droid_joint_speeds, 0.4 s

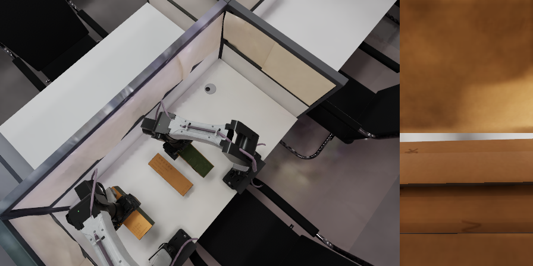R joints 24 100 78 -80 -4 24, 241 -113 118, -20 -2 -98, -1 -100 2, 66. L joints -7 88 76 -89 2 -6, 216 201 160, -20 0 -98, -1 -100 1, 66. Camera 75 -30 1009, 17 -19 -97, -74 -67 0

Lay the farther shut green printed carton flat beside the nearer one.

[0.00, 0.03, -0.09, 0.11, 0.00, 0.00, 0.33, 0.00, 0.00, 0.00, 0.00, 0.00, 0.00, 0.33]
